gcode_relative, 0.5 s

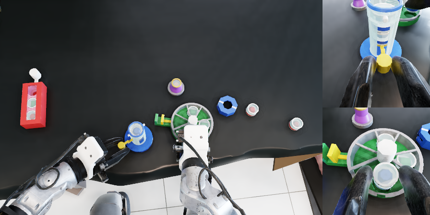R 283 -62 45, 82 3 -57, 4 -100 1, 28. L 237 101 41, 60 -68 -42, -74 -67 1, 16. Camera 91 -8 723, 35 3 -94, 9 -100 0

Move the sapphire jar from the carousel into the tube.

T1 G91 G1 X-6.5 Y39.6 Z52.2 A-1.4 B3.6 C32.0 S0.0
T2 G91 G1 X0.0 Y0.0 Z0.0 A0.0 B0.0 C0.0 S0.0
